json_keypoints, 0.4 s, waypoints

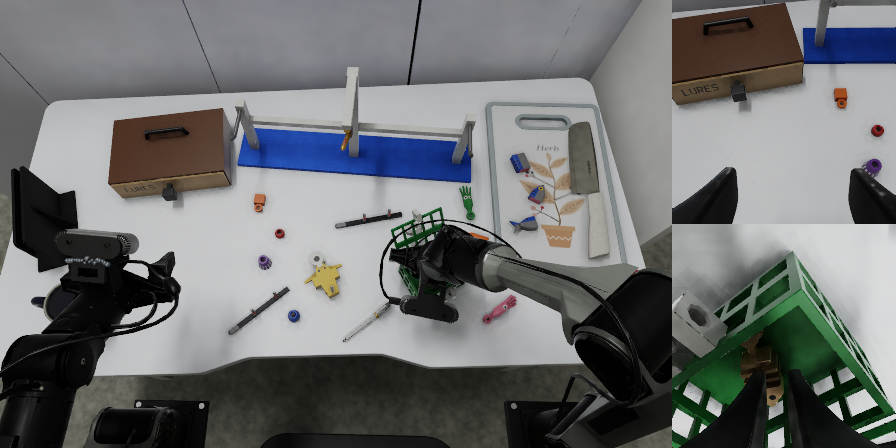R 264 -134 31, 17 -4 -98, 21 98 0, 11. L 223 291 221, 74 -8 -66, -11 -99 0, 61. Camera 3 -5 844, 40 4 -92, 0 -100 -4
{"right": {"points": [243.7, -129.0, 148.8, 261.0, -148.7, 30.6, 267.4, -118.5, 30.6]}, "left": {"points": [133.5, 300.5, 301.1, 218.5, 250.5, 221.6, 227.1, 331.1, 221.4]}}

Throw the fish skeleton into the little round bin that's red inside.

{"right": {"points": [241.1, -131.3, 156.1, 252.7, -164.4, 38.2, 264.8, -111.8, 36.9]}, "left": {"points": [133.5, 300.5, 301.1, 218.5, 251.1, 221.5, 227.0, 330.6, 221.3]}}
